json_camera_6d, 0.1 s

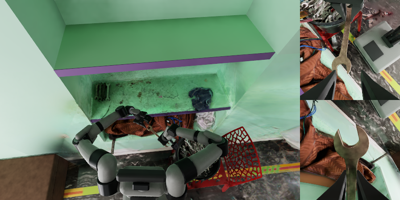R 92 294 1210, -17 41 90, -66 63 -41, 14. L -27 181 1184, 50 72 49, -58 69 -44, 35. Camera 1121, 0 -54 -84
{"right": {"position": [0.092, 0.294, 1.210], "rotation": [0.730, 0.664, -0.161, -0.660, 0.626, -0.414], "gripper": 0.014}, "left": {"position": [-0.027, 0.181, 1.184], "rotation": [0.650, 0.065, -0.757, -0.576, 0.692, -0.435], "gripper": 0.035}}

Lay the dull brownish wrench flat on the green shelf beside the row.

{"right": {"position": [0.064, 0.269, 1.200], "rotation": [0.759, 0.642, -0.111, -0.621, 0.660, -0.423], "gripper": 0.000}, "left": {"position": [-0.015, 0.190, 1.188], "rotation": [0.625, 0.099, -0.774, -0.624, 0.660, -0.419], "gripper": 0.036}}
